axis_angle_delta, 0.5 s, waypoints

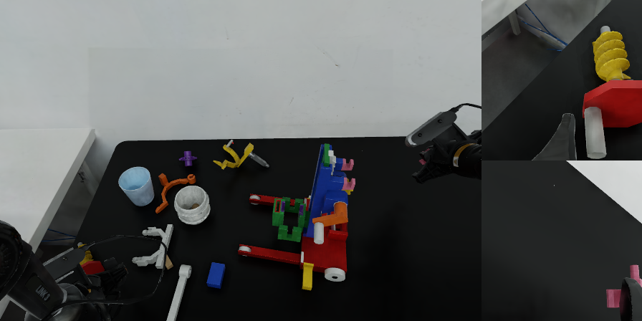R 467 -364 155, 74 -9 -67, 35 -80 49, 11. L 252 348 63, 62 45 -65, 59 -81 0, 75. Camera 20 25 635, 68 3 -73, -1 -100 -4

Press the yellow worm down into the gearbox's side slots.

right position: -2.3 13.3 12.0; rotation: 0.75 0.10 -0.66 31.0; gripper: 0.0
left rotation: 0.47 -0.88 0.06 0.1; gripper: 7.6
